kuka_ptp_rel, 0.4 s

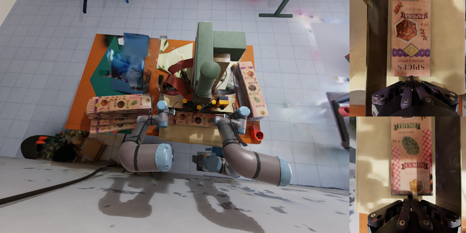R joints -99 -95 -135 -40 90 82, 367 -429 27, 0 -1 -100, 100 0 0, 1. L joints -84 -91 -139 -40 90 -83, 371 148 27, 0 0 -100, -100 0 0, 0. Camera 46 -2 1182, 28 6 -96, 9 -100 -3

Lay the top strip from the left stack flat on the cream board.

R: PTP_REL {A1 -1.31, A2 1.22, A3 0.79, A4 -2.00, A5 0.03, A6 -1.31}
R: GRIP(0.4)
L: PTP_REL {A1 1.53, A2 2.14, A3 -0.05, A4 -2.09, A5 -0.03, A6 1.55}
L: GRIP(0.1)
